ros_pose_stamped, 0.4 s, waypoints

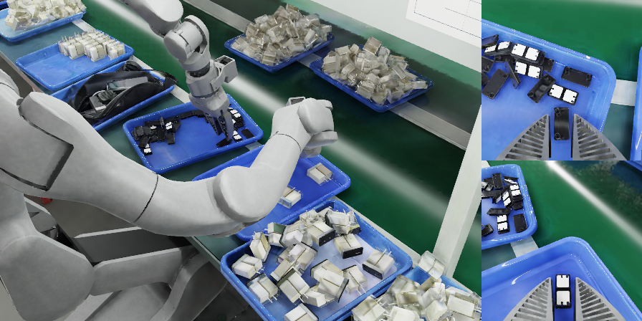R 666 -51 31, 34 56 -76, 86 -52 1, 27. L 592 119 42, 31 4 -95, 14 -99 0, 27. Camera -121 -813 910, 49 59 -64, 77 -64 -1
right_pose: {position: {x: 0.6662, y: -0.0508, z: 0.0313}, orientation: {x: -0.816, y: -0.463, z: -0.304, w: 0.168}}
right_gripper: {position: 0.0268}
left_pose: {position: {x: 0.5917, y: 0.1187, z: 0.0415}, orientation: {x: -0.985, y: -0.068, z: -0.156, w: 0.010}}
left_gripper: {position: 0.0273}

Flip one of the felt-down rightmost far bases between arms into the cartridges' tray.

right_pose: {position: {x: 0.6640, y: -0.0551, z: 0.0487}, orientation: {x: -0.816, y: -0.461, z: -0.305, w: 0.170}}
right_gripper: {position: 0.0279}
left_pose: {position: {x: 0.5911, y: 0.1188, z: 0.0224}, orientation: {x: -0.985, y: -0.069, z: -0.156, w: 0.010}}
left_gripper: {position: 0.0271}
